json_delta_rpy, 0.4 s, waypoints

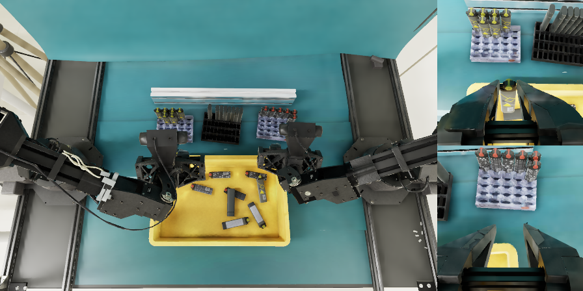R 48 -164 115, 68 -7 -73, -7 -100 2, 31. L 19 126 161, 69 1 -72, 2 -100 1, 19. Camera -158 24 806, 29 -1 -96, 0 -100 1

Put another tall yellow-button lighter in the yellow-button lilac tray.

{"right": {"position": {"x": 0.3, "y": -0.1, "z": -0.1}, "rotation": {"roll": 0.1, "pitch": 0.0, "yaw": 0.0}, "grip": 0.46}, "left": {"position": {"x": 19.2, "y": -0.7, "z": -1.2}, "rotation": {"roll": 0.3, "pitch": -1.4, "yaw": -1.3}, "grip": 0.06}}
